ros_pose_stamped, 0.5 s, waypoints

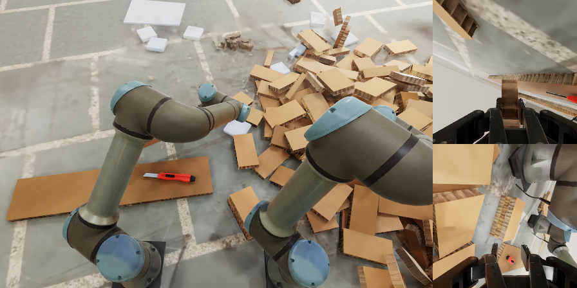R 337 -338 198, -36 75 -55, -51 34 79, 39. L 525 258 103, -45 85 -26, -76 -52 -38, 26. Camera -82 3 1031, 52 0 -85, 3 -100 1
right_pose: {position: {x: 0.3369, y: -0.3382, z: 0.1976}, orientation: {x: 0.329, y: -0.818, z: -0.471, w: 0.034}}
right_gripper: {position: 0.0391}
left_pose: {position: {x: 0.5246, y: 0.2575, z: 0.1028}, orientation: {x: -0.748, y: 0.264, z: 0.448, w: 0.411}}
left_gripper: {position: 0.0264}

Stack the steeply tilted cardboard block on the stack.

right_pose: {position: {x: 0.4132, y: -0.4453, z: 0.2655}, orientation: {x: 0.417, y: -0.798, z: -0.436, w: -0.017}}
right_gripper: {position: 0.0389}
left_pose: {position: {x: 0.4366, y: 0.1333, z: 0.1247}, orientation: {x: -0.746, y: -0.045, z: 0.462, w: 0.477}}
left_gripper: {position: 0.0000}
